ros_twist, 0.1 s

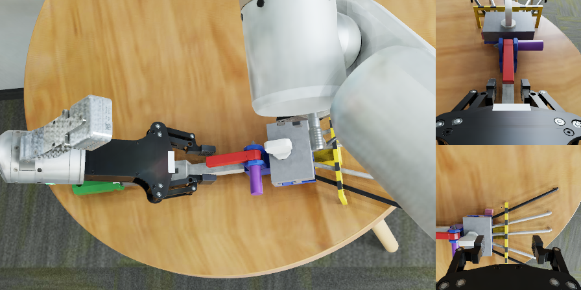R 526 -119 119, 18 5 -98, 16 -99 -2, 57. L 490 39 36, 12 -81 -57, -99 -15 0, 27. Camera 309 -208 715, 28 31 -91, 10 -95 -29

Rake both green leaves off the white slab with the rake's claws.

right_twist: {linear: {x: 0.001, y: -0.142, z: 0.020}, angular: {x: 0.00, y: 0.00, z: 0.00}}
right_gripper: {position: 0.058}
left_twist: {linear: {x: 0.000, y: 0.000, z: 0.000}, angular: {x: 0.00, y: 0.00, z: 0.00}}
left_gripper: {position: 0.028}
